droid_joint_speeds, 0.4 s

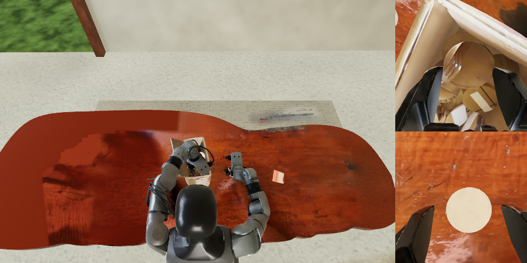R joints -55 -32 16 21 69 63 -29, 379 -159 46, 55 4 -84, 1 -100 -4, 62. L joints -105 19 -104 67 -34 -32 -82, 335 12 121, -15 -19 -97, -60 80 -7, 49. Camera -127 -7 1117, 57 2 -82, 2 -100 -2

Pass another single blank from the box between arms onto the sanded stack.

[0.14, -0.14, -0.15, -0.12, 0.14, -0.01, 0.26, 0.23, -0.14, 0.08, 0.02, -0.10, -0.03, 0.06, -0.10, 0.47]
